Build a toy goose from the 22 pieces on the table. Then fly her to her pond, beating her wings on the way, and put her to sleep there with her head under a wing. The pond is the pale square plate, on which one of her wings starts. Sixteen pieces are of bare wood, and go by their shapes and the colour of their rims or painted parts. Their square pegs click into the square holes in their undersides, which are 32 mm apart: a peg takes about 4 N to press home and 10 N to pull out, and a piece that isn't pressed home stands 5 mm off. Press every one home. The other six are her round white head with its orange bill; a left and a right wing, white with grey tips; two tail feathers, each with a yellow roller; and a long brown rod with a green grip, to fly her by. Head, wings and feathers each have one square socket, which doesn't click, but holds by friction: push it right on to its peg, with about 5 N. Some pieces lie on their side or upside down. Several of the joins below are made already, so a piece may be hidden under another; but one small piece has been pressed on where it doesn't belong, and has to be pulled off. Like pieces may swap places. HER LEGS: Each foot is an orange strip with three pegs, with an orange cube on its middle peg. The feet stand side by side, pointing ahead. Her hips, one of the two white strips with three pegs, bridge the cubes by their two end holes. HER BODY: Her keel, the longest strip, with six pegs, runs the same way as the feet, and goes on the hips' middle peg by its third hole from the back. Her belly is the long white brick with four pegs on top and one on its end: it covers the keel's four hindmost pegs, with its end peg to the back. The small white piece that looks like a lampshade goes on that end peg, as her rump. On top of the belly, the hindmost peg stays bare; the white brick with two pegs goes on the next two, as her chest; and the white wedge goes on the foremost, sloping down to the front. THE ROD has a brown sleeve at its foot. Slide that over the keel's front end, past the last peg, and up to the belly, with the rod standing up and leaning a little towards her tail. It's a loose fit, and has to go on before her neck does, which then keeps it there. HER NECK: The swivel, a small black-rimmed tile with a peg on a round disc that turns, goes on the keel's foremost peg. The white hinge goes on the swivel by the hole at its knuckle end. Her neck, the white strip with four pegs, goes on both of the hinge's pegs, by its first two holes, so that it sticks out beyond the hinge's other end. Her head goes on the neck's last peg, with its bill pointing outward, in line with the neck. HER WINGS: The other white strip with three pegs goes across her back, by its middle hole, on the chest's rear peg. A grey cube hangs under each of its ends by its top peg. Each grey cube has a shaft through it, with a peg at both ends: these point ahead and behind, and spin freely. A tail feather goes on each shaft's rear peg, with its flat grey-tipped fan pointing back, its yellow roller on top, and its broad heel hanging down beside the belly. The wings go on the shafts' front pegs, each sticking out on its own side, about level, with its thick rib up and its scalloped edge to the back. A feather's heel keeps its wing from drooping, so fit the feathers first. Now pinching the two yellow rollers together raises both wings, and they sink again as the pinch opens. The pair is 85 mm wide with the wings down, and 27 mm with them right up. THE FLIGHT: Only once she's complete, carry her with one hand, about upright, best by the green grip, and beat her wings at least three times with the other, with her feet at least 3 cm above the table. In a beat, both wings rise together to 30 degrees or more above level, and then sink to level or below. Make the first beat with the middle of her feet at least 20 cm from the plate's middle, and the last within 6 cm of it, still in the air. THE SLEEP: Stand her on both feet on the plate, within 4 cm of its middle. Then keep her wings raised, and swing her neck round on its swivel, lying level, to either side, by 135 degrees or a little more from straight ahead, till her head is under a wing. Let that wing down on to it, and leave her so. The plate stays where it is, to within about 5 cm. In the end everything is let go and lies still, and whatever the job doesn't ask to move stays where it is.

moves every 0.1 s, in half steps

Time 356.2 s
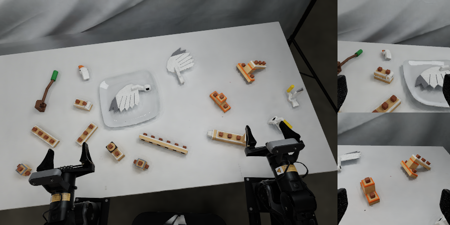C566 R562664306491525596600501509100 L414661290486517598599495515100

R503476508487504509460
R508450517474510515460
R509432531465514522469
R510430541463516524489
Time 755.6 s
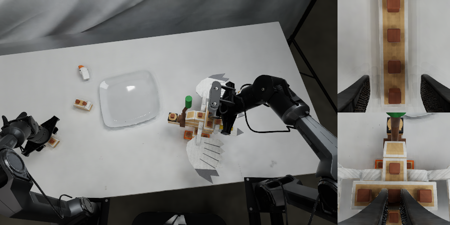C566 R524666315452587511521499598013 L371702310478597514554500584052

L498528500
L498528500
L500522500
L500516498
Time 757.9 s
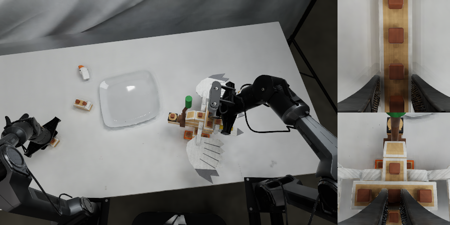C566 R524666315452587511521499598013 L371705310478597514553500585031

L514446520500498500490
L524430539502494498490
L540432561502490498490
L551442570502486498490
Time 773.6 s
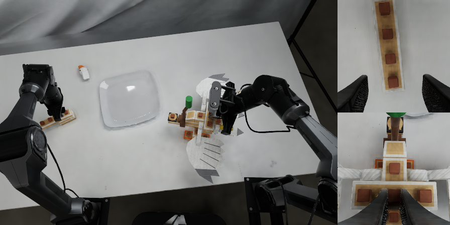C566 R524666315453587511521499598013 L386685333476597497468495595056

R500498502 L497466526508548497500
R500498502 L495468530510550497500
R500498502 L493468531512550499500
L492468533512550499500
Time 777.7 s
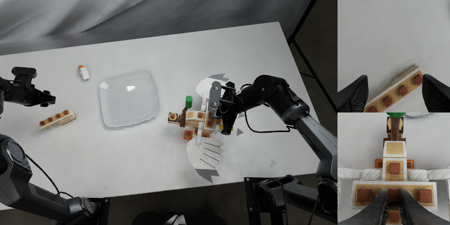C566 R524666315453587511521499598013 L377676339505595531599500483056

L501518492498550502500
L501520490498550502500
L503524488498550500500
L505524488498550500500
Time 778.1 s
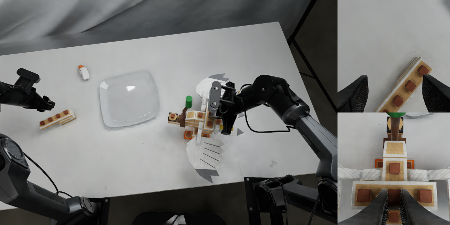C566 R524666315453587511521499598013 L376678339511595530590504457056

L506528485498550498500
L508530485498550498500
L508532481498550496500
L510534479496550496500
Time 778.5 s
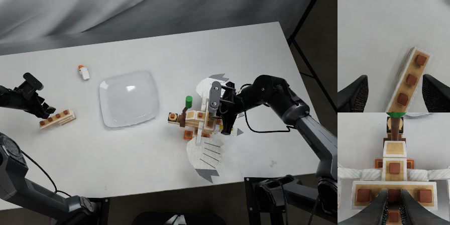C566 R524666315453587511521499598013 L376682337518595527575505435056

L510526483496534496500
L512526483497532494500
L512524485497530494500
L512526481497532492500
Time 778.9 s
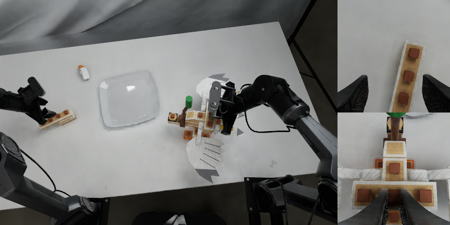C566 R524666315453587511521499598013 L377685335522594525562506422056

L512520485495522493500
L511518487497520492500
L511520487497520492500
L512524485497524492500
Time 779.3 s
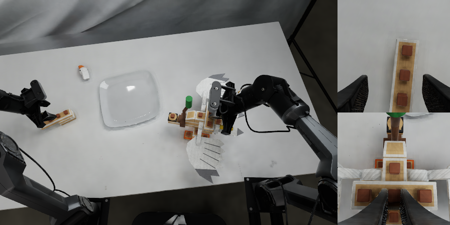C566 R524666315453587511521499598013 L378687334526594523553506415056

L512522485497522492500
L511518487495516491500
L511512491495508493500
L511510493495504493500
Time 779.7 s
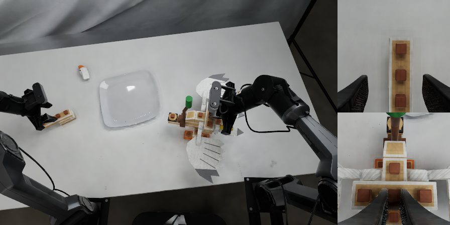C566 R524666315453587511521499598013 L378688333528594521546506412056

L509508493495502493500
L507508493495502493500
L507506495497500494500
L504502498
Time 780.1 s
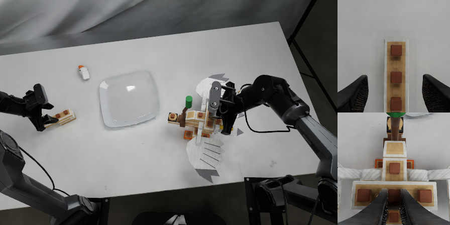C566 R524666315453587511521499598013 L379690332531593519546503411056

hold
hold
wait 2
L510516505498502500500
L519530510498504498500
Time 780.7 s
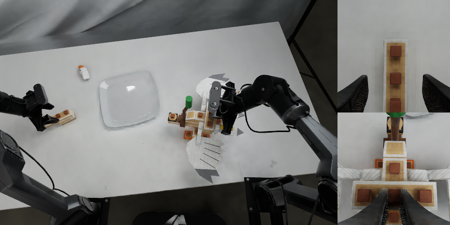C566 R524666315453587511521499598013 L380690332532593518546502411056

L515528510
L517530510
L517532508
L517536508
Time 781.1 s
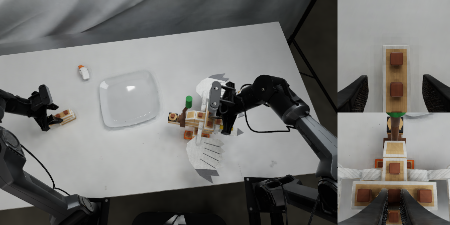C566 R524666315453587511521499598013 L382694334533593518545501411056

L513528505
L512524505
L510522503
L512524503
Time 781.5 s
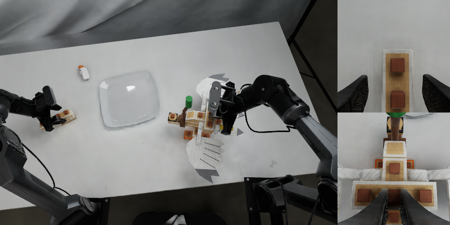C566 R524666315453587511521499598013 L383697334533593518545501411056

L512526503
L512524503
L512522503
L508516501
